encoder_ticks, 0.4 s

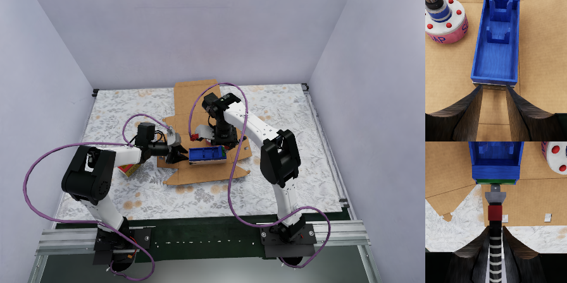R joints 34 120 108 -79 -1 -59, 333 -113 113, -1 0 -100, 100 5 -1, 15. L joints -15 103 46 12 60 40, 324 77 54, 12 -93 -34, -99 -13 0, 29. Camera -144 -28 913, 53 -1 -85, -3 -100 -1
2432,3410,3282,1147,2035,1374,15,1877,3219,2572,2186,2735,2507,29

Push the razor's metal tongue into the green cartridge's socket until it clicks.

2433,3410,3282,1147,2035,1377,0,1877,3217,2578,2180,2737,2514,28
